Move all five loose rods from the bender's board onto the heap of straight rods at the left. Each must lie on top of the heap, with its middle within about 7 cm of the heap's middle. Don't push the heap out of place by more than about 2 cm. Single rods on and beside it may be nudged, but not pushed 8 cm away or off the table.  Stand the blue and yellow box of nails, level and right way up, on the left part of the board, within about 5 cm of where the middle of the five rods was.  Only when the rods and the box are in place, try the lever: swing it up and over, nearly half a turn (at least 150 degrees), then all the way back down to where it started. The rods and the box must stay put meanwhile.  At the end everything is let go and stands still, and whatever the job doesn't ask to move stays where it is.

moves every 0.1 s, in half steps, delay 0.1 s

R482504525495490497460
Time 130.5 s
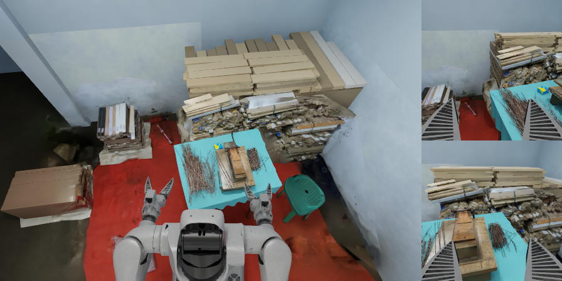C556 R563780369504539592600497497119e536728212 L432773377504534594600501495119e421724212

R466510548491480496460
R459504565492476494460
R457502568493476492460
R454500569493476492460
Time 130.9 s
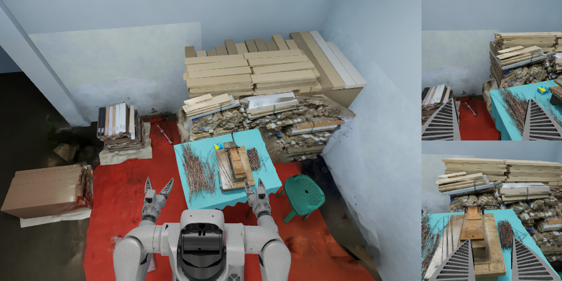C556 R555784379492547588599494512042e545744222 L432773377504534594600501495119e421724212

R457500568492476494460
R459498569492474494474
R461500570493474492494
R462500571493476492500
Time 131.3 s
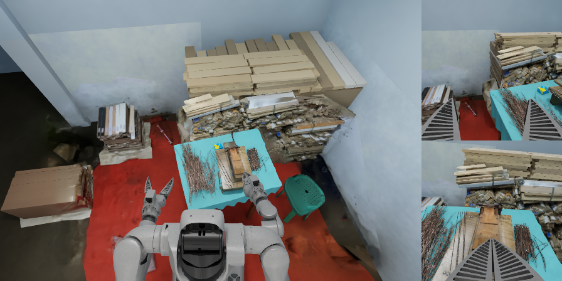C556 R546786391479553582595491529000e559762244 L432773377504534594600501495119e421724212

R461502570493476492500
R461502568491476491500
R462502566491476491500
R463500569491476491500
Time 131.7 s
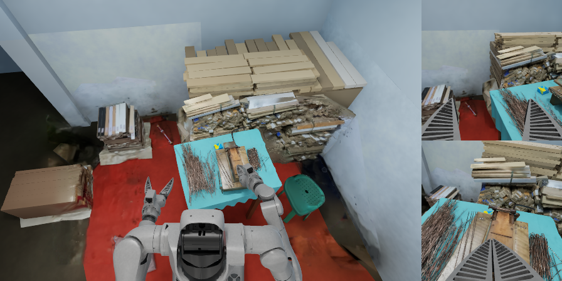C556 R537788403468560573588490546000e572769271 L432773377504534594600501495119e421724212

R463502569491476491500
R473502562492480489500
R477502562488478483500e595428642
R474504565486474478500e584410656
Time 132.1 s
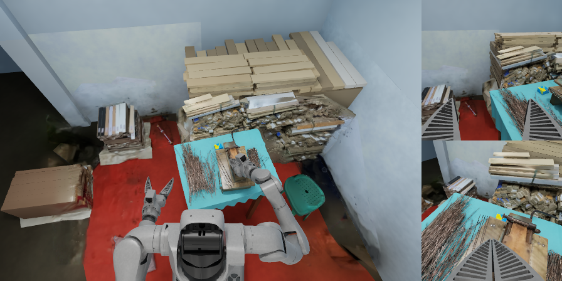C556 R526792411458568560578492563000e585762297 L432773377504534594600501495119e421724212

R493494567489476473500
R498482561489478471500
R501478545490480469500e539370633
R510468540494484466500
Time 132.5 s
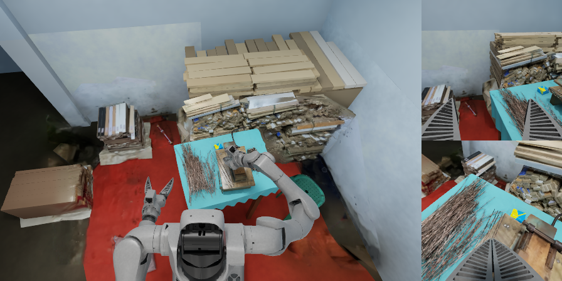C556 R520798415463584541562489578000e595743324 L432773377504534594600501495119e421724212

R508460539497486468500
R503458532497484468500
R499462526496482467500
R493464525497482470500
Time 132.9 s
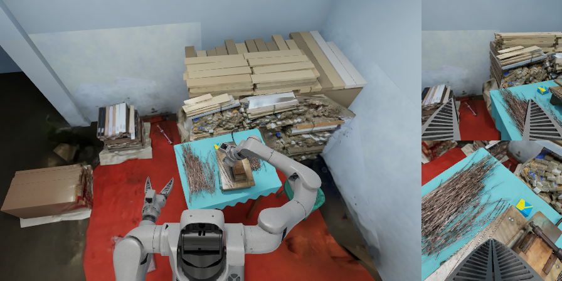C556 R521799414480594529548484586000e594721343 L432773377504534594600501495119e421724212

R487468523502476472500
R485484508501470474500e458422547
R490496502505468480500
R488496507510464487500
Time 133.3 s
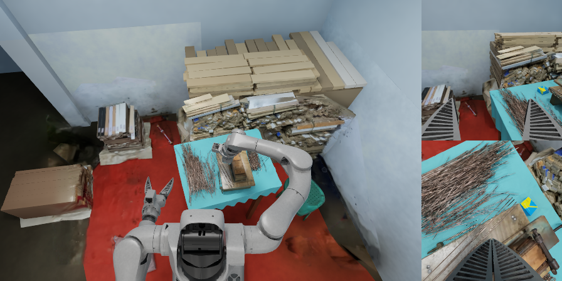C556 R520798416492596526527477593000e589705353 L432773377504534594600501495119e421724212

R492508498513462491500
R492510498514462493500e526452486
R494512495511462494500e528454482
R491502505513460495500
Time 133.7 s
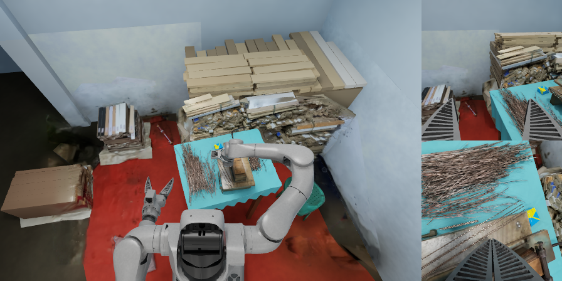C556 R520802414491595531500469595000e592698351 L432773377504534594600501495119e421724212

R494506499512464497500
R494508493510472498500
R495506496508478497500
R496502498504486497500
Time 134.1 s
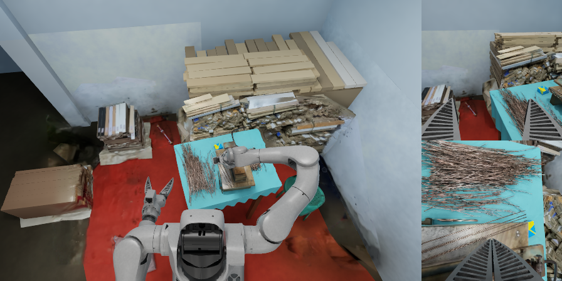C556 R520804414487592536479462590000e596694348 L432773377504534594600501495119e421724212

R496502498503488499500
R497506496505484498500
R499510493505482498500
R496506494505482498500
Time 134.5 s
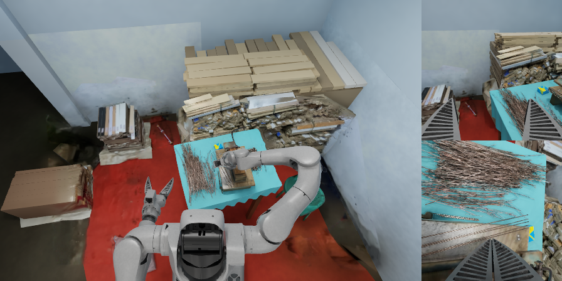C556 R520806413485592537469460586000e598693347 L432773377504534594600501495119e421724212

R497504496503486499500
R496500498500494500500
hold
hold
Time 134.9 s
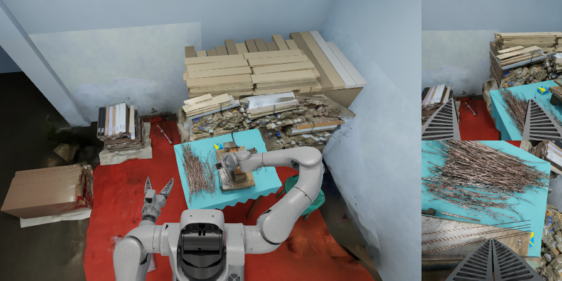C556 R519806413483591537464459584000e599692346 L432773377504534594600501495119e421724212

hold
R502518496
R505538489503500499500
R506540487
R505528489
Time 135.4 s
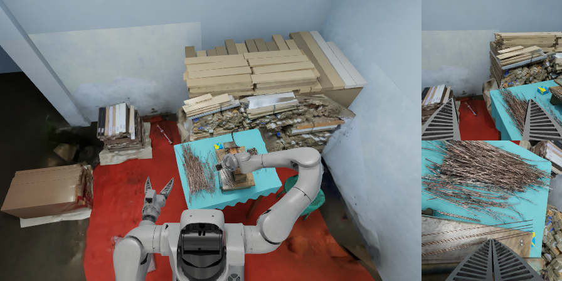C556 R520811412483591538464458583000e599694346 L432773377504534594600501495119e421724212

R505520489
R509522485
R514524475
R516524470
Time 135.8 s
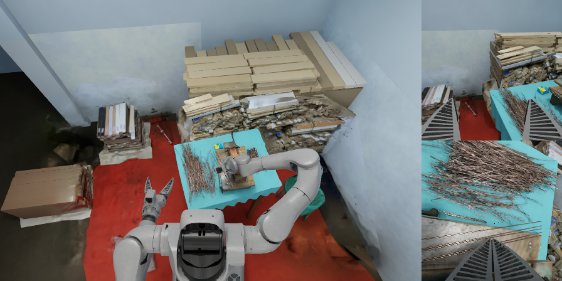C556 R521814410483591538464458583000e600696345 L432773377504534594600501495119e421724212

R517516464
R520512457
R523512451
R526510450
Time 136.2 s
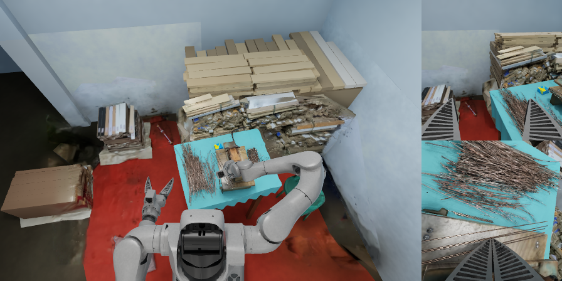C556 R522814405482590540464456582000e603697342 L432773377504534594600501495119e421724212

R526508450
R526508450e523508471
R521496459e522504473
R515486467
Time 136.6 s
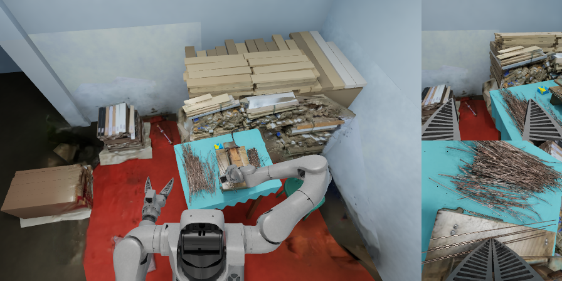C556 R526814397483591539464458583000e605696338 L432773377504534594600501495119e421724212

R491480505
R469478538500498500500
R457490548
R454502542
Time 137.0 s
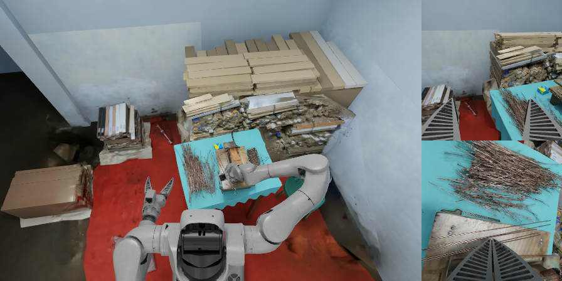C556 R522810402483591539464458583000e604696340 L432773377504534594600501495119e421724212

R467514522
R483518508
R495520491
R501518485
